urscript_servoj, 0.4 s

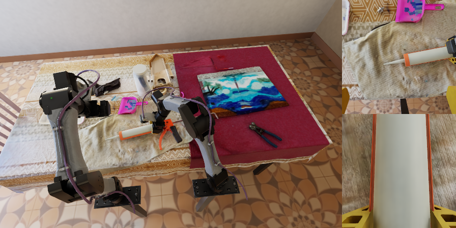R joints 29 124 88 -45 -31 -66, 337 55 35, -14 52 -84, 99 16 -7, 44. L joints 12 77 99 -84 7 10, 275 264 320, 47 -3 -88, -2 -100 2, 93. Camera -180 -26 912, 56 -3 -82, -9 -100 -3
servoj([0.5140, 2.1673, 1.5278, -0.7802, -0.5458, -1.1606]) # right
rq_move(135) # right
servoj([0.2039, 1.3484, 1.7229, -1.4655, 0.1218, 0.1785]) # left
rq_move(0) # left

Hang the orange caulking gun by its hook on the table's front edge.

servoj([0.5136, 2.1111, 1.5447, -0.7982, -0.5657, -1.1668]) # right
rq_move(255) # right
